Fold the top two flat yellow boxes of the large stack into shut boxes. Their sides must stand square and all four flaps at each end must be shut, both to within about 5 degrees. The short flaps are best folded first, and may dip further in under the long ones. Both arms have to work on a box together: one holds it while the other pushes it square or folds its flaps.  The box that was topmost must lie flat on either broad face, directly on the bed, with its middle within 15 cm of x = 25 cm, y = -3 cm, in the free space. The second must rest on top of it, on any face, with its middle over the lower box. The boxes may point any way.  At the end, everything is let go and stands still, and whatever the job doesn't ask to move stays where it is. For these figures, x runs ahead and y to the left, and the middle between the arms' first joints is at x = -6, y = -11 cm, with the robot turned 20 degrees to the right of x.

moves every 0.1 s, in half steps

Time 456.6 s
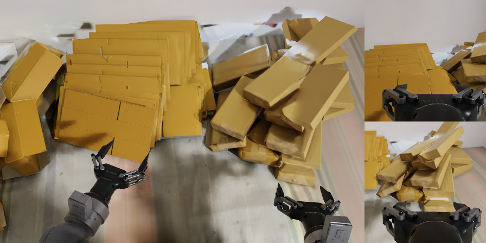C562 R571710319505558581600502493102e607674177 L465710344536526590593499463102e401684193

R471506507499494508460
R441512515498486516460
R432516520498484518460e529492539
R461510515499490510460e538476536
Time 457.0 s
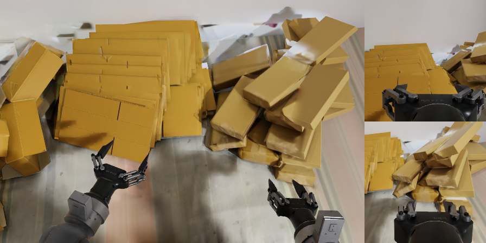C562 R561712321493559581599512500061e608675181 L465710344536526590593499463102e401684193

R463512512499490508460
R442514517498486516468
R432516520498484520484e517502544
R461510515499492510494e529484539
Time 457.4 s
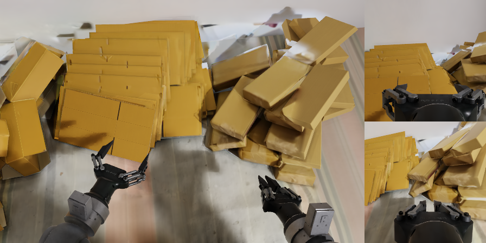C562 R549714325478558579597523510017e612675188 L465710344536526590593499463102e401684193

R465514514497490508500
R442514519498486516500
R436516523498484518500
R459512515499490510500e512498537
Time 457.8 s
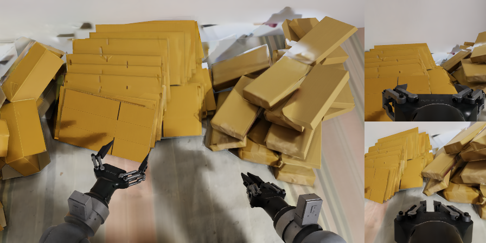C562 R538717328465556575593533519016e612678195 L465710344536526590593499463102e401684193

R464512518499492510500e517494540
R446516520498486514500
R435518526498484518500
R460512517499490512500
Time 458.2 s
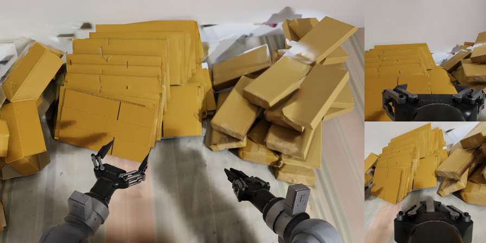C562 R528719332453552571587542527016e612680203 L465710344536526590593499463102e401684193

R462514518497492510500e502504538
R444514523498488516500e500508552
R435516528498484518500
R464516518497490510500
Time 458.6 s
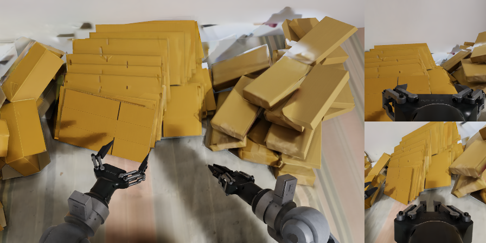C562 R518722335442548566579551533016e611682210 L465710344536526590593499463102e401684193

R464514520499490510500
R444514525498486516500e486512552
R435520532496486519500e481516563
R464514522499492510500
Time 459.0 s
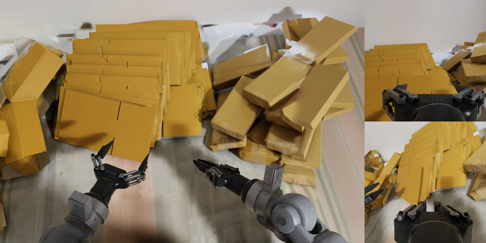C562 R507724340431541559570560539016e607685221 L465710344536526590593499463102e401684193

R464516522499490510500
R449516528498486516500
R440520537498486518500
R465518524499492510500e485502548
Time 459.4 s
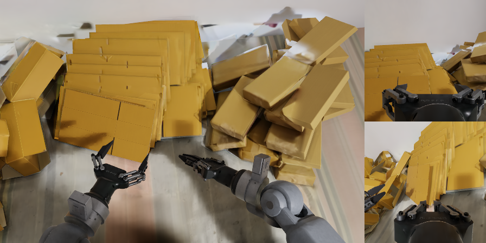C562 R497727345421533552558568545016e601689230 L465710344536526590593499463102e401684193

R467518526497492510500e484498554
R454518534498486514500
R448522540498486516500
R467518528499492510500
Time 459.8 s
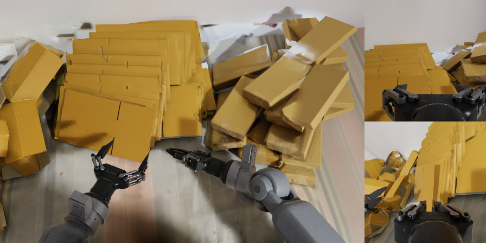C562 R488730351414525544547574549016e594690241 L465710344536526590593499463102e401684193

R477518527499494506500
R475514525499492508500
R477512525499492508500
R482512520499494506500e479492541
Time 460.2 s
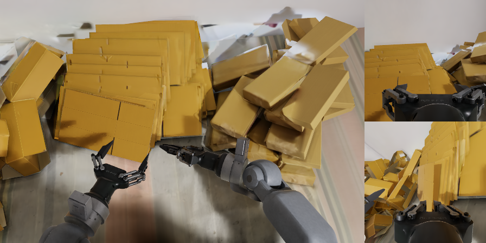C562 R483732355410520539539577551016e588690249 L465710344536526590593499463102e401684193

R486510518498496504500e484490534
R487508514498496502500
R489506513498498504500
R489504511500498504500
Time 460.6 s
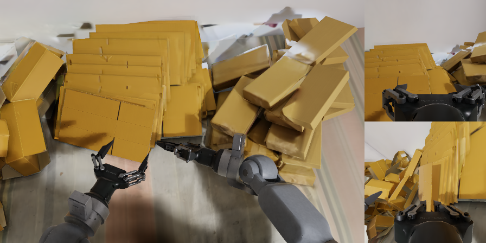C562 R480733358409518537536578551016e585689254 L465710344536526590593499463102e401684193

R489506509500496504500
R489504511
R495504509
R496500502
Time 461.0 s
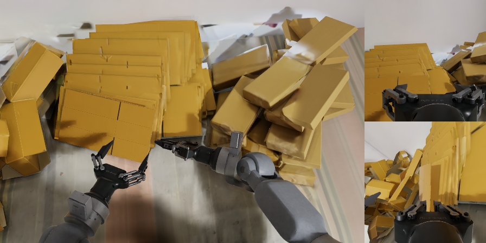C562 R479734359408516536534579552016e583689257 L465710344536526590593499463102e401684193

Re503492510
Re503492510
hold
R504502502
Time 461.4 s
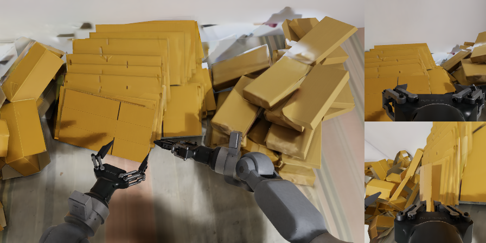C562 R478734359408516535534579552016e583688257 L465710344536526590593499463102e401684193

hold
hold
hold
hold
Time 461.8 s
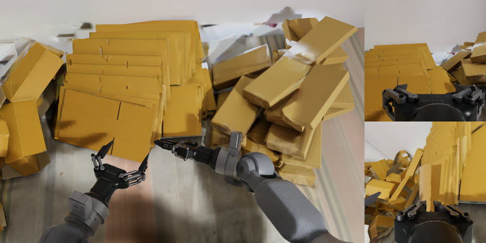C562 R478734359408516535534579552016e583688257 L465710344536526590593499463102e401684193

hold
hold
R487504506500498502500 L497492488510506513460
R471508511 L494484479519510524460
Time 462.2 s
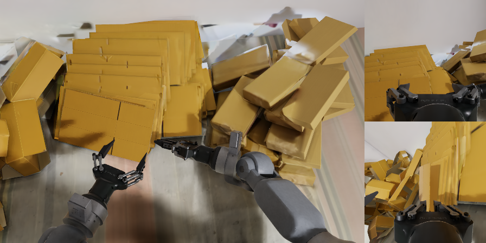C562 R478735360408516535533579552016e582688258 L464708343536524590592507461083e398682192

R465506508 L493484473519512528460
R470500503 L493482473519512528468
R480498502 L491478475521512528480
R482494500 L489476475519512528490
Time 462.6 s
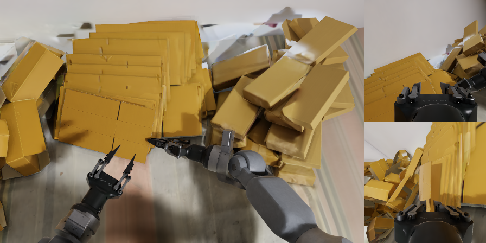C562 R473735361408516535533579552016e578689261 L462705338540518590584532456042e390674190

R478494501 L489476477520512530500
R470494503 L490472479522512530500
R474494501500498502484 L490474481521512528500
R484494500500498502484 L488472483521512528500
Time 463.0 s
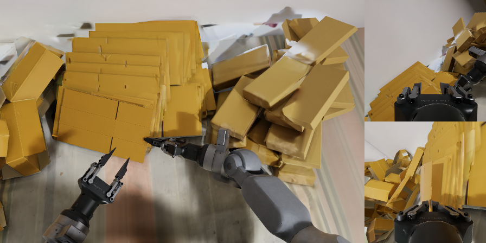C562 R470735362407516535533579552005e576689262 L460699334545513588570556456041e384665189

R488476483503490512492e498490516 L486470487521512528500
R486458469505482524500e489488523 L487470489521512528500
R498452464496494521500 L489472495517510526500
R510448465487512514500 L492476497515508522500
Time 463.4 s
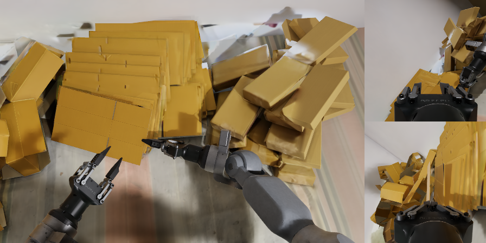C562 R469728358405505530521582553002e577688262 L457694333549511587556573460041e379659189

R511444456487512514499 L494476499514508518500
R511438452488512516499 L492478501514508518500
R519436456486514516499 L490476503516508520500
R521442455485512514499 L492478503514508518500
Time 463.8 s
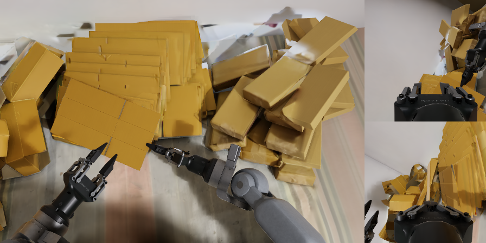C562 R474717349409500541518590540002e588692245 L455689333553508584540585466041e376655190

R523442457487512514499 L493480507514508518500
R527440457487514514499 L493478509514508520500
R529446458487514512499 L491482509512508519500
R529444458487512514499 L493484509514508518500
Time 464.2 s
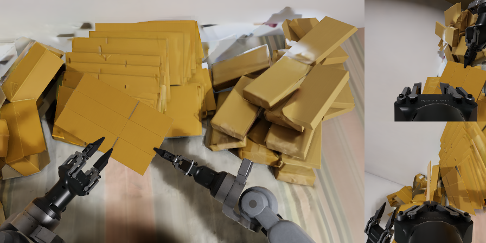C562 R480709342413498550515594529002e595692232 L454685335556508582528592472041e373652192

R534444460485514514499 L491484511514508520500
R534450462487514512499 L491486511512508519500
R534448460487514514499 L491486513514508520500
R538448459485514514499 L491486513514508520500
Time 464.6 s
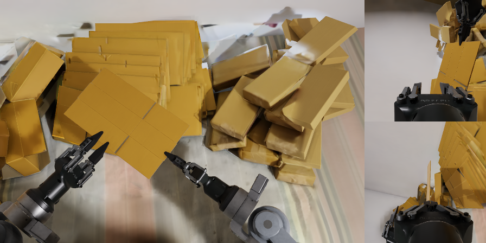C562 R488699334421497561508598515002e601690218 L453681337561508579511598482041e370651196

R536452462487512512499 L491486513514506518500
R536450464487514512499 L492486515514508518500
R538452463485514514499 L492486517514508518500e483490524
R534454464487512512499 L492486517514506518500
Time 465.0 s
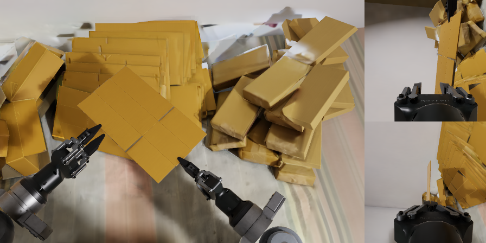C562 R497690328428498569501600504002e607685206 L452677340564508576497600493041e368649199

R520470478495508507499 L495494509507504511500
R516472480497506506499e505490469 L496500502
R520476484493506507499 L498502500
R518476484494506505499
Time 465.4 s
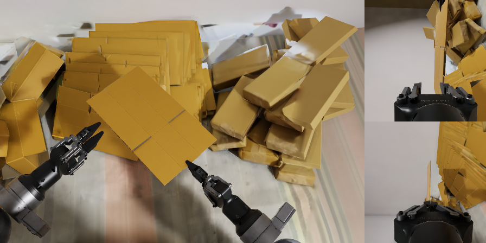C562 R501686324432499573497600499002e609682200 L451676341565508576494600495041e367649201

R515480486496506504499
R511484487496504504499
R509486491496502502499
R509486493498502502499
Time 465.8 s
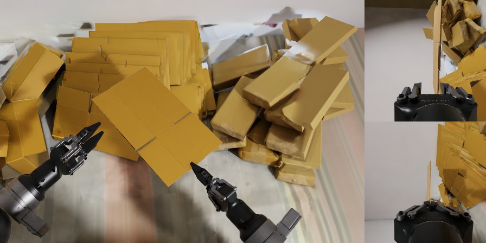C562 R503684322434500575495600496002e611679197 L451676341565508576493600495041e367649201

R509484493498504504499
R509486491496504504499
R507486491
R504490496
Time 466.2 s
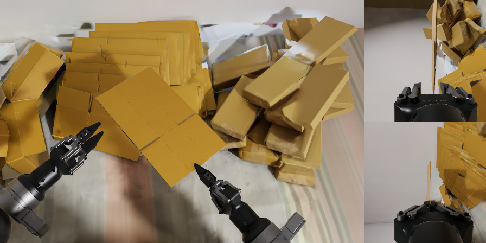C562 R505682321435500576493600494002e612678195 L451677341565508576493600495041e366649201

R500494498
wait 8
L522502520
L545504539
L558502546
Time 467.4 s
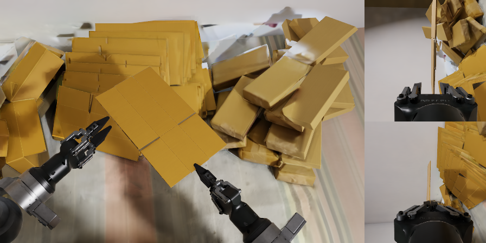C562 R505682320435500576493600494002e612677195 L457677346565509576493600495041e364652208

L540502532
L520486516
L509474509
L513460505
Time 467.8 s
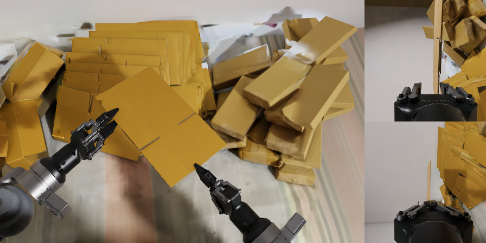C562 R505681321435499576492600494002e612677195 L461675350564509576493600494041e363654215

L512456501
L526466479
L542480459
L551496450
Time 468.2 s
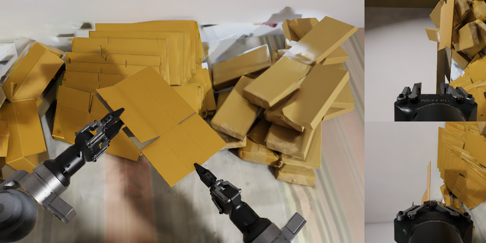C562 R505681321435499576492600494002e612677195 L466670345564509576493600495041e363654214

L549500456
L533500472
L522508495500500498493
L517518510500500500493
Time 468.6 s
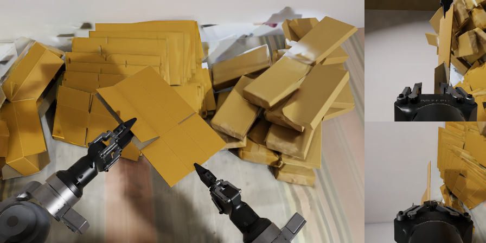C562 R505681321435499576492600494002e612677195 L472672341565509576493600495038e363655214

L511516509
L500514502500500500465
L494518497500498500466
L493520495500498498478
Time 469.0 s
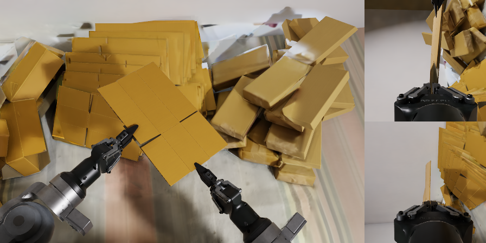C562 R505681321435499576492600495002e612677195 L472677342564510576492600494004e363656216

L497510494502500498495
R500506500 L497506494
R502504502 L497508494
R502502502 L497510494
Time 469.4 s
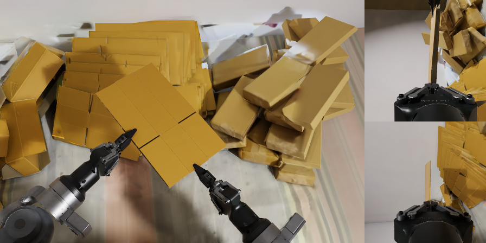C562 R505681320435499576492600494002e612677195 L471679341564509576492600495002e364656214

R504500504 L500506496
R504500504 L500504498
R504500504 L500502498
R502500504
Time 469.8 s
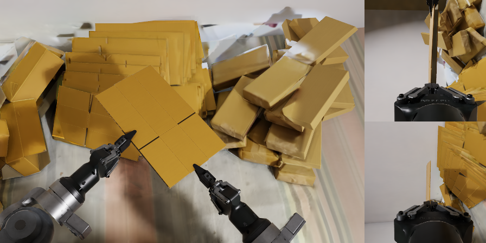C562 R505681320435499576492600494002e612677195 L471680341564509576493600495002e364655214

R502500504
hold
hold
R494502505500504500539
R487504508500504500539 L500500500
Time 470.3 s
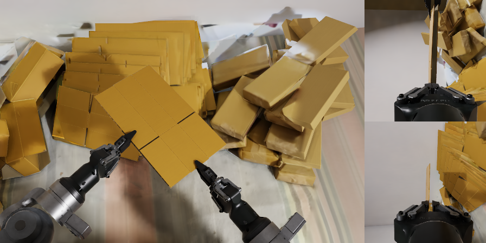C562 R506682322437500578493600495010e611678195 L471680340564509576493600495002e364655214

R471514489500498502529
R467522478500498502510
R472544481500484502500
R474558487500468504500
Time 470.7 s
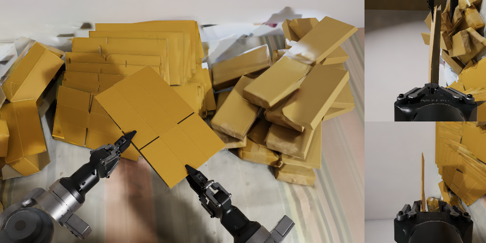C562 R500686319434498575492600495039e609681195 L471680340564509576493600495002e364656214

R485572510502466500500
R482572518502466500500
R486544516500478500500
R480540522500478500500
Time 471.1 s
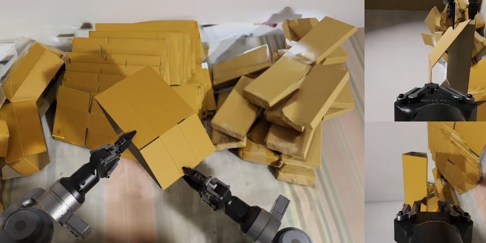C562 R498700323418497557492600494039e608684207 L471680340564509576493600495002e364656214

R463542524502466502500
R477534525502478500500
R475526531502482500500
R459526529500472502500e486498604
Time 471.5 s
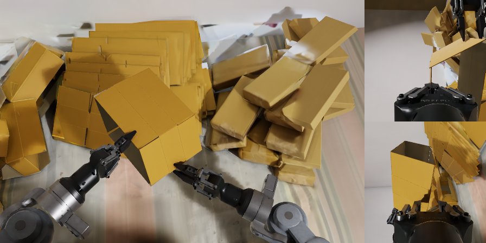C562 R492706329409495542492600494039e603688221 L471680340564509576493600495002e364656214

R462518537500476502500e492488610
R471514531502482500500
R478508515500488500500
R483506506500492500500e503480544
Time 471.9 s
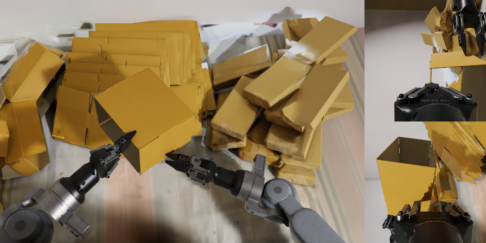C562 R488708336406494533492600494039e602687235 L471680340564509576493600495002e364655214

R503498473516494500500e524472519 L501498492500506498500
R524494447530494501500 L504496483502510496500
R535496438532494500500 L502498484502510498500
R533492440532494500500e535470486 L502498482502512498500
